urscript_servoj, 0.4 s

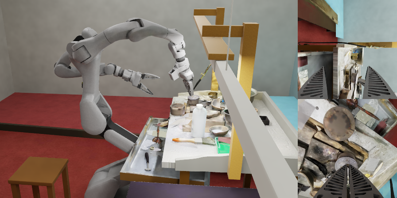R joints 38 1 -134 -64 -19 49 21, 611 72 309, 31 18 -93, -49 87 0, 4. L joints 152 -17 -14 -163 -99 20 24, 369 255 294, 94 -2 -34, 34 0 94, 119. Camera 515 -1769 938, -9 94 -34, 100 9 0
servoj([0.6559, 0.0234, -2.3363, -1.1217, -0.3335, 0.8466, 0.3620]) # right
rq_move(246) # right
servoj([2.6589, -0.2904, -0.2373, -2.8379, -1.7195, 0.3527, 0.4237]) # left
rq_move(2) # left

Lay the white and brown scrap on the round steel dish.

servoj([0.6291, 0.0092, -2.3038, -1.1266, -0.3634, 0.8410, 0.3823]) # right
rq_move(252) # right
